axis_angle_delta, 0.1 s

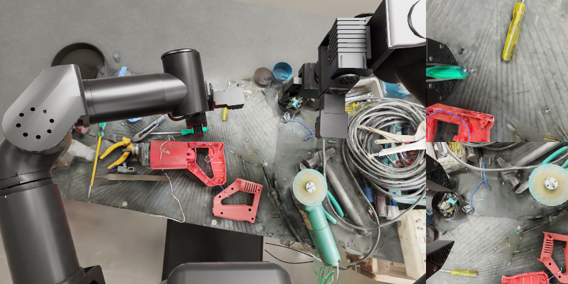R 454 -168 214, 0 0 -100, 0 100 0, 70. L 421 88 13, -10 -2 -100, -97 -24 10, 18. Camera 215 24 866, 19 2 -98, 9 -100 0

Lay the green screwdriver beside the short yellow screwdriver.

right position: 0.0 0.0 0.0; rotation: -0.46 -0.44 0.77 0.1; gripper: 7.0
left gripper: 0.4
